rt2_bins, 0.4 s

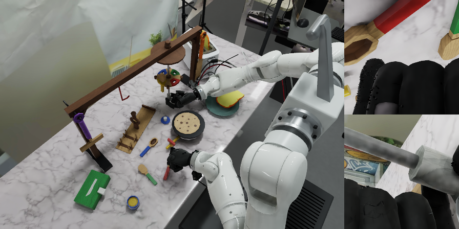R 577 -103 50, 87 11 -48, 5 -99 -13, 20, tips 22 -138 206, 32 -152 190, 12 -122 113, 25 -126 115, 25 -115 98. L 309 173 50, 7 -17 -98, 93 36 0, 44, tips -23 139 194, -12 188 199, -8 130 109, -4 126 98, 9 126 85. Camera 41 551 1052, 36 -46 -81, -79 -61 0

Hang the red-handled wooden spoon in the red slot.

0 128 128 128 128 128 128 255 128 128 128 128 128 128 128 128 128 128 128 128 128 128 128 138 127 129 128 128 128 124 128 128 128 128 128 128 128 128 128 128 128 128 128 128 128
